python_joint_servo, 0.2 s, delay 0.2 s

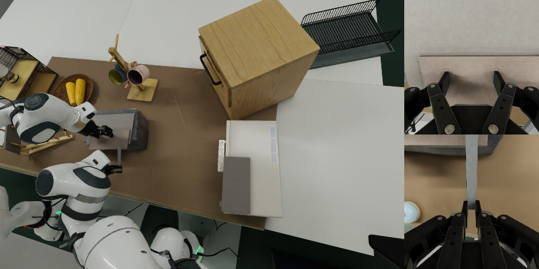R joints 84 -33 -33 -150 -36 128 65, 296 -69 143, 28 7 -96, 20 -98 -1, 14. L joints -58 -1 17 -120 0 120 -48, 431 58 137, 1 -1 -100, 19 -98 1, 71. Camera 255 -583 921, 30 20 -93, 20 -97 -15
right.servo_j([1.469, -0.582, -0.580, -2.617, -0.629, 2.241, 1.128])
right.gripper.move(0.014)
left.servo_j([-1.008, -0.013, 0.298, -2.103, -0.002, 2.100, -0.845])
left.gripper.move(0.071)

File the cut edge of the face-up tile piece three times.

right.servo_j([1.557, -0.367, -0.540, -2.484, -0.578, 2.301, 1.228])
right.gripper.move(0.000)
left.servo_j([-1.010, 0.015, 0.296, -2.089, -0.016, 2.101, -0.843])
left.gripper.move(0.070)
